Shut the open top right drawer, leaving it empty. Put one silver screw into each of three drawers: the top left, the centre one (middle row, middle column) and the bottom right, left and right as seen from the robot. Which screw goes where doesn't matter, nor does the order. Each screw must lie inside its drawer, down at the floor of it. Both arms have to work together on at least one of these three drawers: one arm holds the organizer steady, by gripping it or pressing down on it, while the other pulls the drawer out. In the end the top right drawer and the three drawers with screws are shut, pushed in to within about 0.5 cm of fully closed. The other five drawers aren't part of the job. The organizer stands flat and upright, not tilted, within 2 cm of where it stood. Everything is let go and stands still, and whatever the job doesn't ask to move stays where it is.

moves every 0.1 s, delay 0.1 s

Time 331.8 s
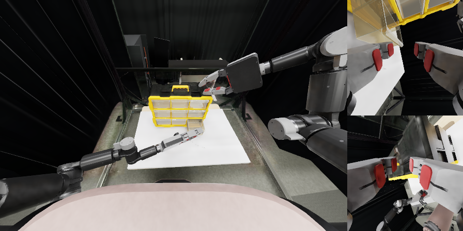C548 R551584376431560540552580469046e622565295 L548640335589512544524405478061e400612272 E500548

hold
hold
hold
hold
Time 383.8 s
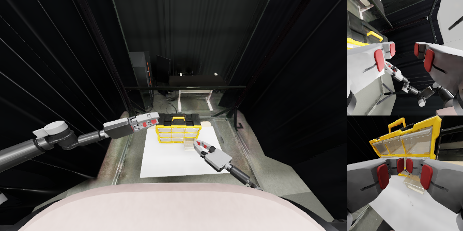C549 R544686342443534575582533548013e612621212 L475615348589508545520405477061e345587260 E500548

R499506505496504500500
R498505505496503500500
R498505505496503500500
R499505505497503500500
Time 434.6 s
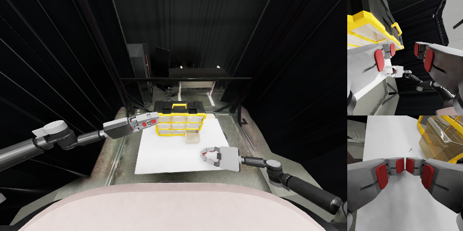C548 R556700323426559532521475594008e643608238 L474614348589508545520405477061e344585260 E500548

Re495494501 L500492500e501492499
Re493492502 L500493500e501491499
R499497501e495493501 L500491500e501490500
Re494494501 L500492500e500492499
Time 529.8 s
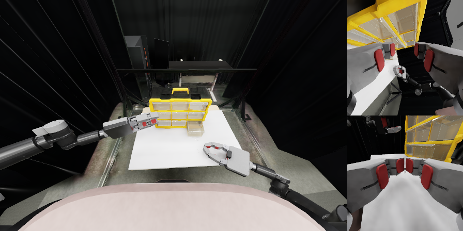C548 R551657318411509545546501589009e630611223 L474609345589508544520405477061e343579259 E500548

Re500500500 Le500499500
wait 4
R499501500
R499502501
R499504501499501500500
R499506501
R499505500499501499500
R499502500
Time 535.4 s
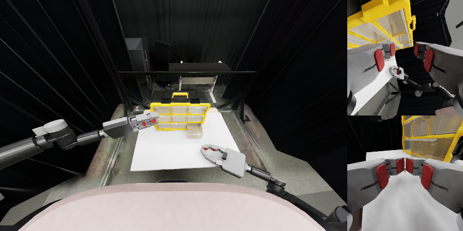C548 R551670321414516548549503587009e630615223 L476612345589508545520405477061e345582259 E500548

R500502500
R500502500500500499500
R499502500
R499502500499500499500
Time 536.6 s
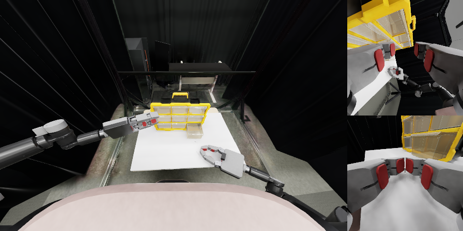C548 R550673320415518549550504586009e629616223 L476612345589508545520405477061e345582259 E500548

R500502501
R500501501
R500501500
hold
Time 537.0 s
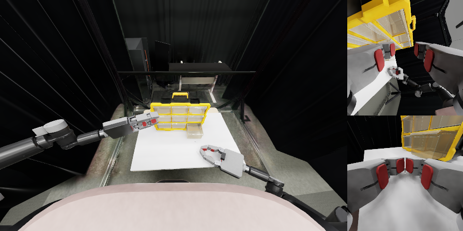C548 R550674321415519549551504586009e629615223 L476612345589508545520405477061e345582259 E500548

hold
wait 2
R500493500e499492497 L500493500e500492500
R500485500e499485497 L500486500e500485500
R500482500e500481497 L500482500e500481500
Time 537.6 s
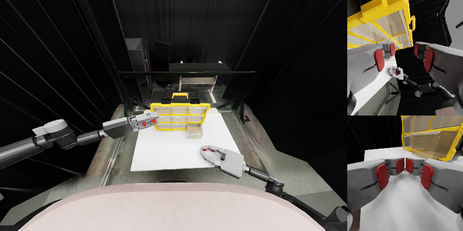C549 R551678320416520550551504586009e628619221 L477615345590508544520405477061e345585260 E500548

R500482500e500481498 L500481500e500481500
R500487500e500486498 L500487500e500486500
R500494500e500492498 L500494500e500493500
Re499496499 Le501498499
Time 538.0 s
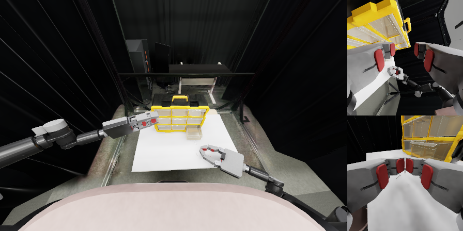C548 R553673323415519549551504586009e632615225 L478611348589508544520405477061e347581262 E500548

Re499496499 Le501499499
Re499496499 Le501499499
Re498496499 Le501499499
hold
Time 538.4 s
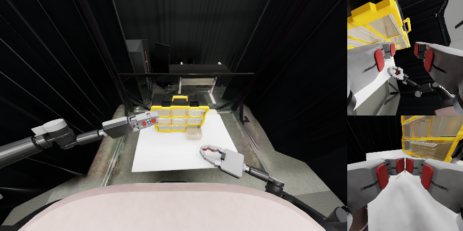C548 R553673323415519549551504586009e632615224 L478611347589508544520405477061e347581262 E500548

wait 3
R500500500500501499500
R500502500
R499504500
R499505501499501499500
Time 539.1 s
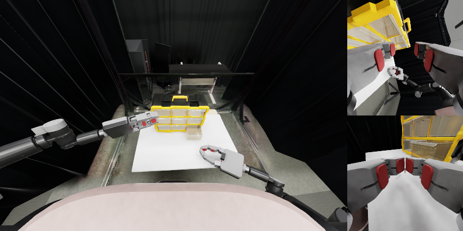C548 R553674323416520550551504586009e631615223 L478611348589508544520405477061e347581262 E500548

R500504501
R500503500
R499503501499501500500
R499502500
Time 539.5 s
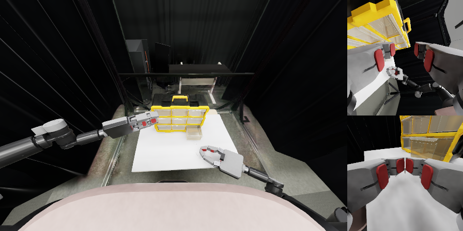C548 R553676323417522551553504585009e631615223 L478611348589508544520405477061e347581262 E500548

R499502500
R500503500499500499500
R500503500
hold
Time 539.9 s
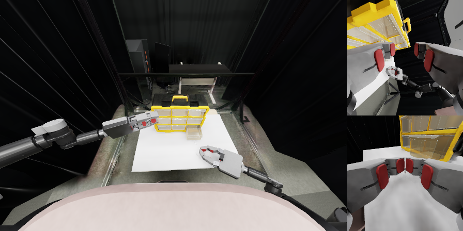C548 R553677323417523551553505585009e630616223 L478611347589508544520405477061e347581262 E500548

R500501500
R500502500500501500500
R499502501
R499502501
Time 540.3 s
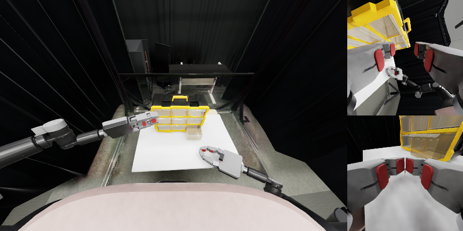C548 R553678323417523551553505584009e630616223 L478611347589508544520405477061e347581262 E500548

R500502500499500499500
R500502500
hold
hold
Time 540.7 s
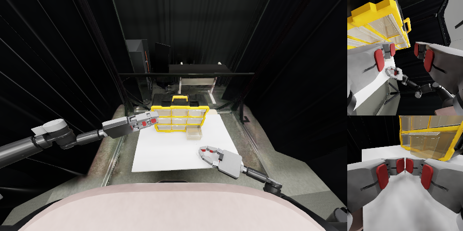C548 R553679324418524551554505584009e630616223 L478611347589508544520405477061e347581262 E500548

R500501500500501500500
R500502500
R500502500
hold
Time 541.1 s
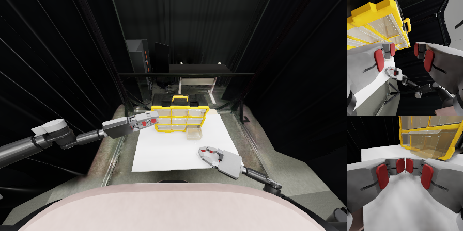C548 R553680323418524552554505584009e629616223 L478611348589508544520405477061e347581262 E500548

hold
hold
hold
R500492500e500492498 L500492500e500491500
R500485500e501485498 L500485500e500484500
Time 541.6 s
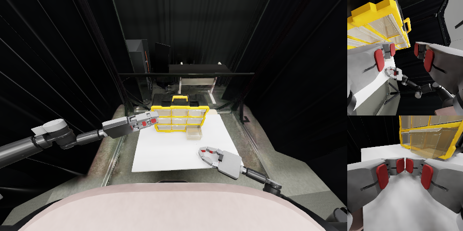C548 R553680323418525552554505584009e629615223 L478611347589508544520405477061e347580262 E500548

R500482500e500481498 L500482500e500481500
R500482500e500481499 L500482500e500482500
R500487500e500486498 L500487500e500487500
R500494500e500493498 L500494500e500493500
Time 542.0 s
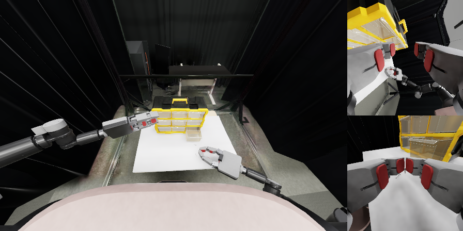C548 R551681322418524552555505583009e627618221 L477612346589508544520405477061e345582261 E500548

Re499497499 Le500498499
Re499497500 Le501499499
Re499497500 Le501499499
Re499497499 Le501499499
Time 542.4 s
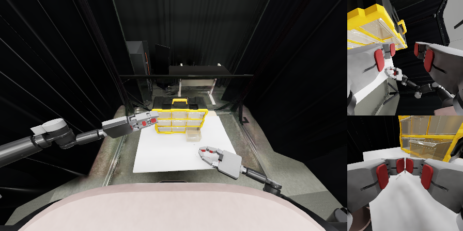C549 R551682319418524552554505584009e628618218 L477612343589508545520405477061e345582257 E500548

hold
hold
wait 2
R499501500499500499500
R499503500
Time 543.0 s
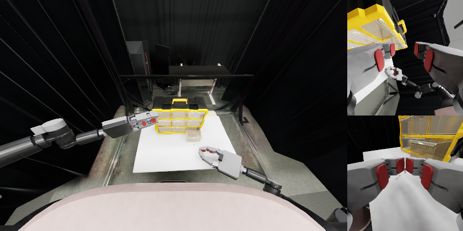C549 R551682319418525552554505584009e628618218 L477612343589508545520405477061e345582257 E500548

R499504500499501499500
R500505501
R499504500
R500504500499501499500
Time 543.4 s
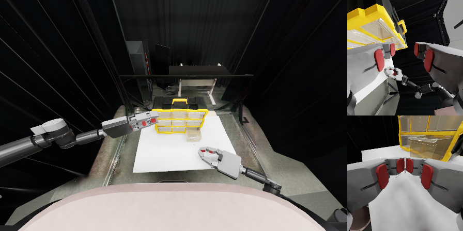C549 R551684319419526552555506583009e627618217 L477612343589508545520405477061e345582257 E500548

R500503501
R499502500
R499502500
R500502500499501500500
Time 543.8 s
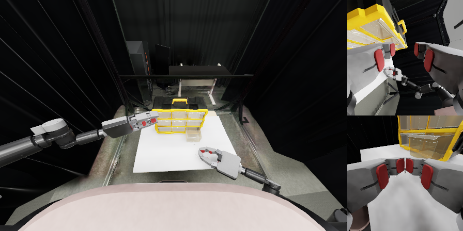C549 R551686319420528553556506583009e627619217 L477612343589508545520405477061e345582257 E500548

R500503500
R499502500
R500501501
R500501501500500499500
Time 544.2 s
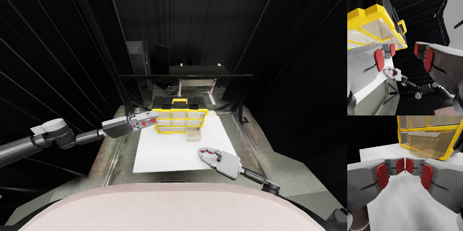C549 R551687319420528553557507582009e626619217 L477612343589508545520405477061e345582257 E500548

R499502500
R499502500
R500502500499501500500
R500501500
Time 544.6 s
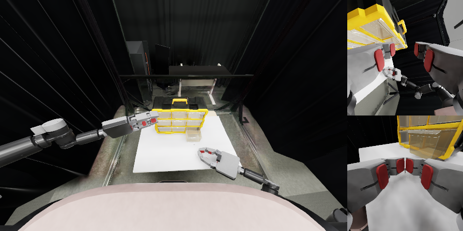C549 R551688319420529553557506582009e626619217 L477612343589508545520405477061e345582257 E500548

hold
R500501500
R500502500
R500502501499500499500
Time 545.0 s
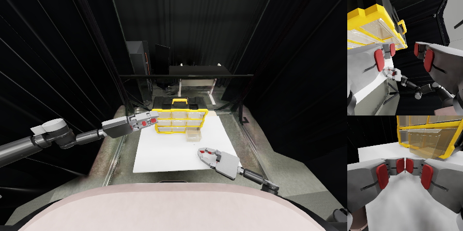C549 R550689319421529553558507582009e626619217 L477612343589508545520405477061e345582257 E500548

R500501501
hold
hold
hold
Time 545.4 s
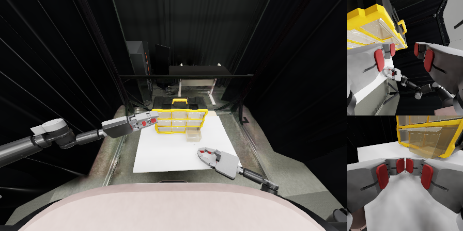C549 R550689320421530553558507581009e626619217 L477612343589508545520405477061e345582257 E500548

hold
R500492500e499493499 L500492500e500491500
R500486499e499486499 L500485500e500484500
R500482500e500482499 L500482500e500481500
R500482500e500482500 L500482500e500482500
R500482500e500481500 L500482500e500482500
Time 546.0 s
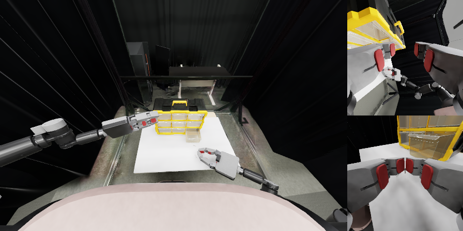C549 R546689321423530555560507580009e618619217 L474612347591508542519405477061e339582266 E500548

R500488500e500488500 L500489500e500488500
R500495500e500496499 L500496500e500495500
Re500499500 Le500499500
Re500499500 Le500499500
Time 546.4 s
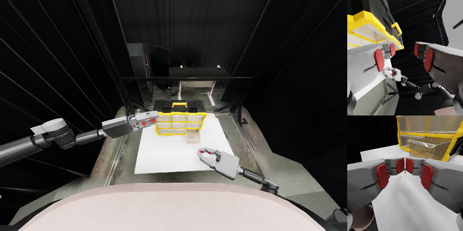C549 R545689321421530553557507582009e621619220 L471613344589508545520405478061e340582258 E500548

Re500499500 Le500499500
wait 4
R500501501
R500503501
R500505500499501499500
R499506500
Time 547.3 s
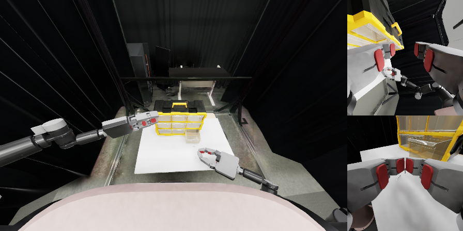C549 R545691322421531553557507582009e621619220 L471613344589508545520405478061e340582258 E500548

R499505500499501499500
R500503501
R499502501
R499504500500501499500
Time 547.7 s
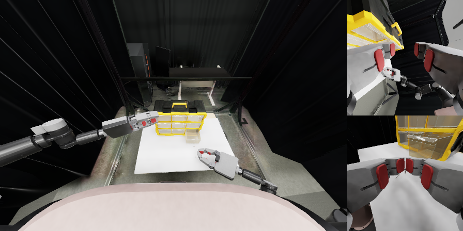C549 R545693322422533553558507581009e620619220 L471613344589508545520405477061e340582258 E500548

R500504500
R500503500499501500500
R500503501
R499503501499501499500
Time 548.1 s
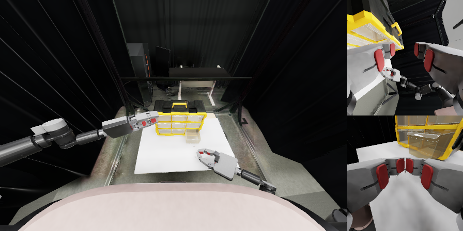C549 R544695322423534554559508580009e619620219 L471613344589508545520405477061e340582258 E500548

R499502500
R500501500
R500502500
R500502500
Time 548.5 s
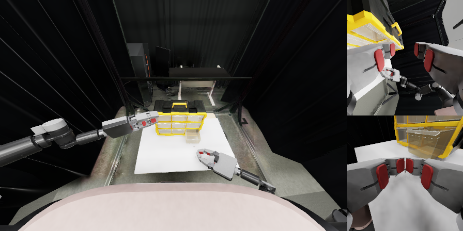C549 R545696322424535555560508579009e618620219 L471613344589508545520405477061e340582258 E500548

R500501500
R500502500499501499500
R500502501
R499501500
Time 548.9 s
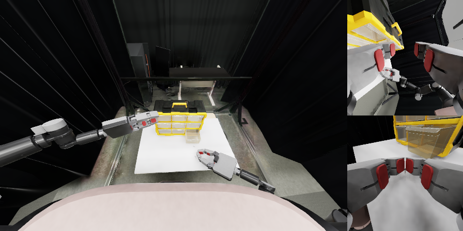C549 R545697322424536555561507579009e618620219 L471613344589508545520405477061e340582258 E500548

R500501500
R500501500
R500501501
R500501501
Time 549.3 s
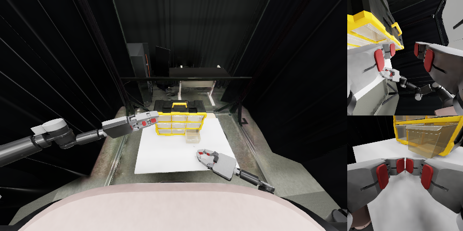C549 R545698322425536555561508579009e618620219 L471613344589508545520405477061e340582258 E500548

R500502500499501500500
hold
hold
hold
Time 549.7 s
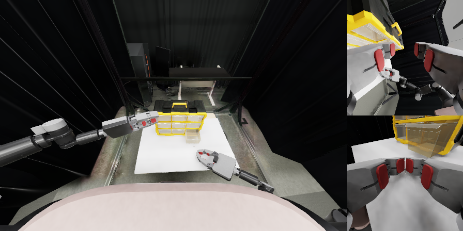C549 R545699322425536555562508578009e617620219 L471613344589508545520405477061e340582258 E500548

hold
R499492500e500492499 L500492500e500491501
R500485500e500485499 L500485500e500484501
R500481500e500482500 L500482500e500481500
R500482500e500482500 L500482500e500482500
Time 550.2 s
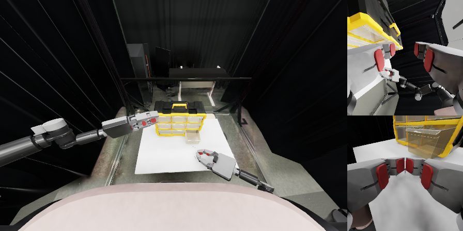C548 R547697325425536555562508578009e620619222 L474611348589508545520405477061e343581261 E500548

R500482500e500482500 L500481500e500482500
R500489500e500489500 L500489500e500489500
R500496500e500496500 L500496500e500496500
Re500499500 Le500499500
